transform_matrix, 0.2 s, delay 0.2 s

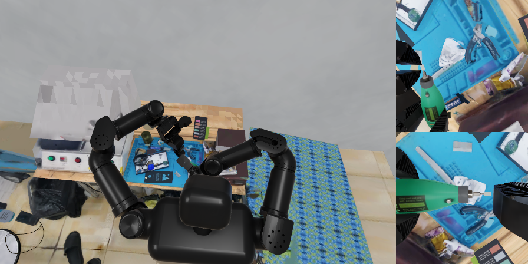R 319 30 87, 45 4 -89, 71 -62 33, 48. L 379 128 144, -18 -24 -95, -54 -78 30, 7. Camera -111 25 1190, 52 2 -85, 8 -100 3
right matrix: 0.543 0.710 0.448 0.319 0.781 -0.623 0.042 0.030 0.309 0.327 -0.893 0.087; gripper: 0.048
left matrix: 0.821 -0.542 -0.178 0.379 -0.570 -0.784 -0.245 0.128 -0.007 0.303 -0.953 0.144; gripper: 0.007

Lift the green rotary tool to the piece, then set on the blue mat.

right matrix: 0.542 0.711 0.448 0.319 0.781 -0.623 0.042 0.030 0.309 0.327 -0.893 0.088; gripper: 0.002
left matrix: 0.824 -0.537 -0.181 0.380 -0.566 -0.785 -0.249 0.124 -0.009 0.308 -0.951 0.132; gripper: 0.000
